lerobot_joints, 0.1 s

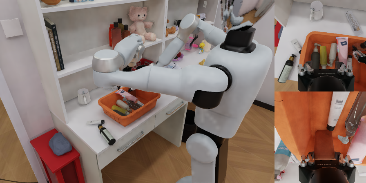R joints 35 71 -116 89 -35 -17 -33, 653 -160 88, 70 0 -72, 1 100 0, 62. L joints -27 -60 66 -92 -163 19 -78, 556 43 242, 33 -2 -94, 5 -100 3, 75. Camera -159 778 835, 54 -66 -53, -78 -63 0
{"right_j1.pos": 34.6, "right_j2.pos": 71.3, "right_j3.pos": -116.4, "right_j4.pos": 89.4, "right_j5.pos": -35.3, "right_j6.pos": -17.0, "right_j7.pos": -33.2, "right_grip.pos": 61, "left_j1.pos": -26.9, "left_j2.pos": -60.2, "left_j3.pos": 65.6, "left_j4.pos": -92.5, "left_j5.pos": -163.1, "left_j6.pos": 19.1, "left_j7.pos": -77.6, "left_grip.pos": 74}

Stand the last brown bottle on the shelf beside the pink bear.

{"right_j1.pos": 35.4, "right_j2.pos": 70.8, "right_j3.pos": -116.4, "right_j4.pos": 90.2, "right_j5.pos": -35.3, "right_j6.pos": -16.8, "right_j7.pos": -33.3, "right_grip.pos": 37, "left_j1.pos": -26.9, "left_j2.pos": -60.2, "left_j3.pos": 65.6, "left_j4.pos": -92.5, "left_j5.pos": -163.1, "left_j6.pos": 19.1, "left_j7.pos": -77.6, "left_grip.pos": 73}
